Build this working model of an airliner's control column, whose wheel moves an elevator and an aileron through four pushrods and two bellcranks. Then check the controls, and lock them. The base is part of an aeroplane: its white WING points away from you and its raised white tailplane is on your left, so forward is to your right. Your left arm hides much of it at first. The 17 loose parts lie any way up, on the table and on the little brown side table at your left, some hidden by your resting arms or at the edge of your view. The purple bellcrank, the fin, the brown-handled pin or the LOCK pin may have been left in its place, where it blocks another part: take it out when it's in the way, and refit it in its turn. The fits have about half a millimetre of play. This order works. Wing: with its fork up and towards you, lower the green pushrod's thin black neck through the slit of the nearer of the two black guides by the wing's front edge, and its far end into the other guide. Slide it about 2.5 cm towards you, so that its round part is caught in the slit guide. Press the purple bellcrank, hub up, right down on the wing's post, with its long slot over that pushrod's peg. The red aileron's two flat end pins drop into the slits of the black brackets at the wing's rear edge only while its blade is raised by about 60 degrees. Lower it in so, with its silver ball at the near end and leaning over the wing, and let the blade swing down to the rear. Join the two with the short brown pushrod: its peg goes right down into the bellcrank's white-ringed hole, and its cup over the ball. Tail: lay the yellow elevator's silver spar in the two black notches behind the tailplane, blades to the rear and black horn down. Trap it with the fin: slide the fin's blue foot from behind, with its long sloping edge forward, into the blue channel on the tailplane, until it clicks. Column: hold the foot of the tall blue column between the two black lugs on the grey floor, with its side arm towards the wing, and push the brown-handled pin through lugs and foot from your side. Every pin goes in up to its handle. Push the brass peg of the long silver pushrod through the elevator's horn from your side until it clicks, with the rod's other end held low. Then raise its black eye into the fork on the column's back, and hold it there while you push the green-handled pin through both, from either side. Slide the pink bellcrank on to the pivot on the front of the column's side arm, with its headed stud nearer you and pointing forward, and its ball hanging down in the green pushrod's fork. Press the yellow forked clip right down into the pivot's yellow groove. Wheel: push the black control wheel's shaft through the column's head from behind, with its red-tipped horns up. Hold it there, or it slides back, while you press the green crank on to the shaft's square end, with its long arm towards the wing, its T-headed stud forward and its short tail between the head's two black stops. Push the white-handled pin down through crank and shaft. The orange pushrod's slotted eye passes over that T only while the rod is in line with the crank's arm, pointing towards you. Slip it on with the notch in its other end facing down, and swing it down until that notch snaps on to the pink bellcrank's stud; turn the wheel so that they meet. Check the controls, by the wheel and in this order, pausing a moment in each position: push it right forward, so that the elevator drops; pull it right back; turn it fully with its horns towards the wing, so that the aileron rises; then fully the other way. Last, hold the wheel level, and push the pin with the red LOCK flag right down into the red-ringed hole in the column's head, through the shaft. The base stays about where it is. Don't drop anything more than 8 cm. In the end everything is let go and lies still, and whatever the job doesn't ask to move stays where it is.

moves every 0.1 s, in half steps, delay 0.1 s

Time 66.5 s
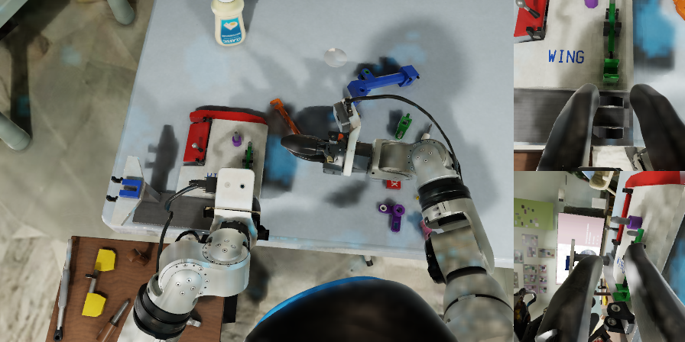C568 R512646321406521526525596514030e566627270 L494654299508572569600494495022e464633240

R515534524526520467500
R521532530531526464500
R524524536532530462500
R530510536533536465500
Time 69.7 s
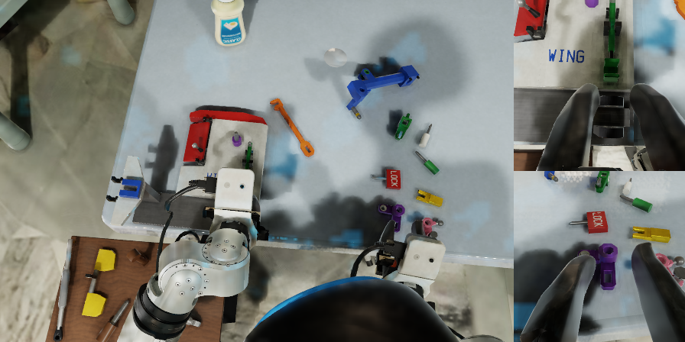C568 R558653287525538589597494475035e571626208 L494654299508572569600493495022e464633240

R501504504
R503506509497502501500
R506510513
R508514509
R508514509
R504514512
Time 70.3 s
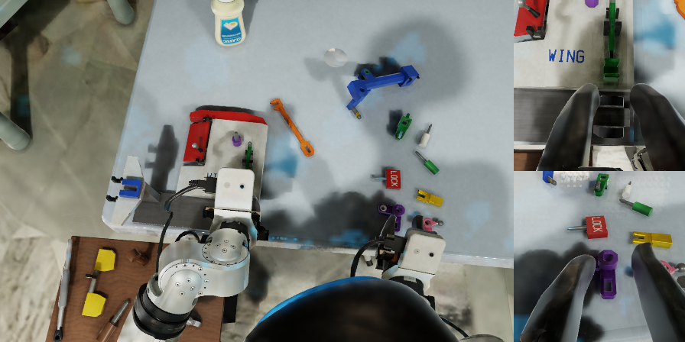C568 R558653289526537589597494475035e571627210 L494654299508572569600493495022e464633240

R506514513
R505514510
R505514510
R504514512
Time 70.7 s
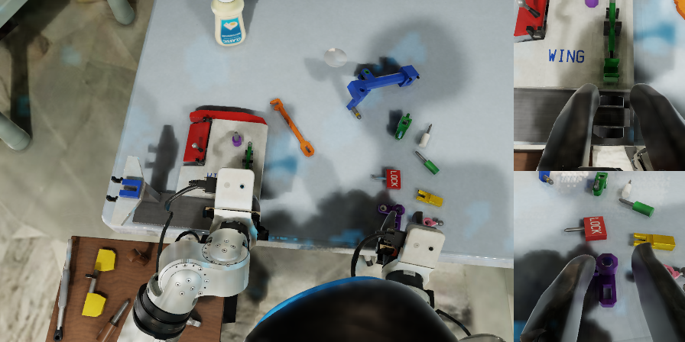C568 R559654292526537589596494474035e571629212 L494654299508572569600493495022e464633240

R506514515
R506512513496500501500
R506512513
R506512513
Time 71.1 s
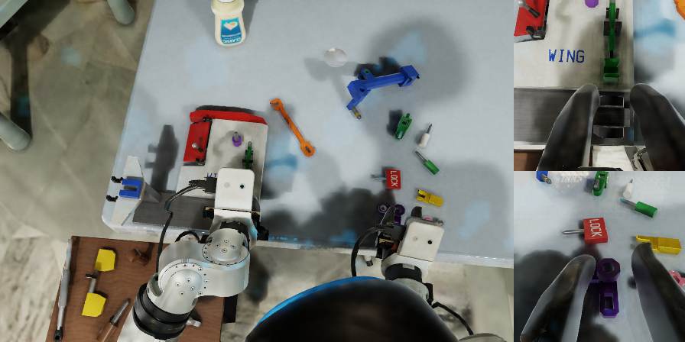C568 R560656294526538589596494474035e571630214 L494654299508572569600493495022e464633240

R504512512
R505510510
R504508506
R503506503
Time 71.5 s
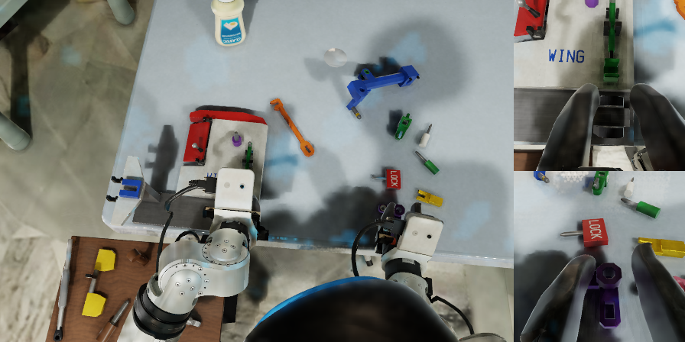C568 R560657296526539588596494474035e571631215 L494654299508572569600493495022e464633240

R501504503
R501504503
R502504501
R502504501
